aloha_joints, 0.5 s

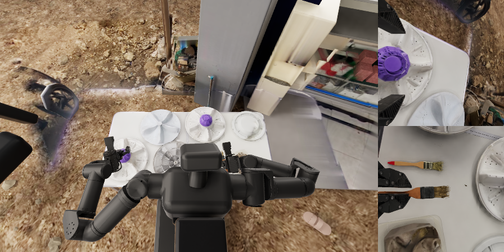R joints -21 -74 60 -142 -111 27 -68, 241 -205 112, 27 3 -96, 19 -98 2, 13. L joints 57 43 47 -134 81 46 28, 300 482 169, 62 17 -77, 26 -96 0, 108. Camera -171 41 1383, 48 0 -88, 3 -100 2
[0.990, 0.750, 0.823, -2.336, 1.410, 0.804, 0.491, 1.00, -0.367, -1.284, 1.053, -2.483, -1.935, 0.471, -1.194, 0.12]

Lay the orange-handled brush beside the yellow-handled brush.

[0.990, 0.750, 0.823, -2.336, 1.410, 0.804, 0.491, 1.00, -0.247, -1.091, 1.058, -2.335, -1.793, 0.432, -1.213, 0.00]
